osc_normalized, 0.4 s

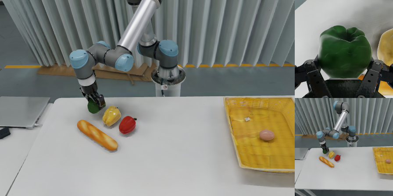R 550 -105 55, 0 0 -100, 0 100 0, 73. Camera 969 579 824, -55 -45 -70, -58 81 -6

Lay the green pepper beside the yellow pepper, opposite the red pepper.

[0.001, -0.003, -0.096, 0.000, 0.000, 0.000, 0.26]
